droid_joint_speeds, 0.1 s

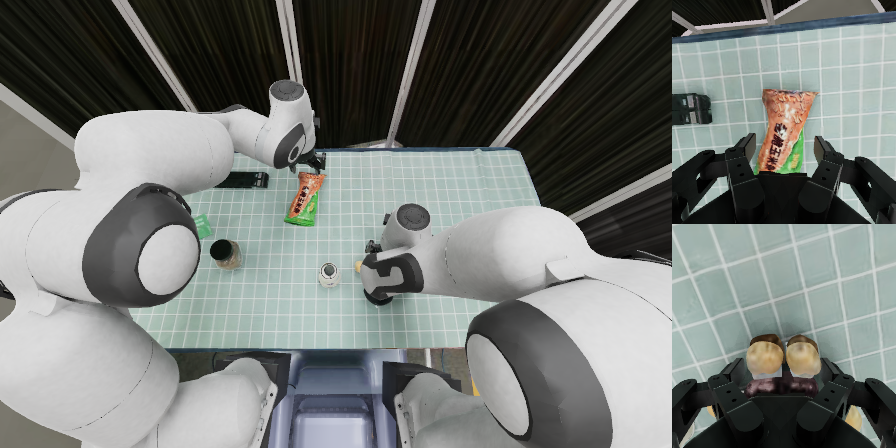R joints 15 14 1 -155 -2 168 -15, 384 -135 25, 0 0 -100, -20 -98 1, 84. L joints 15 28 -26 -112 18 139 -65, 624 141 130, 7 -1 -100, -3 -100 0, 65. Camera 142 10 876, 38 3 -93, 7 -100 0

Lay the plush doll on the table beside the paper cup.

[0.00, 0.00, 0.00, 0.00, 0.00, 0.00, 0.00, 0.01, -0.23, 0.39, 0.23, 0.37, 0.13, 0.28, -0.05, 0.23]
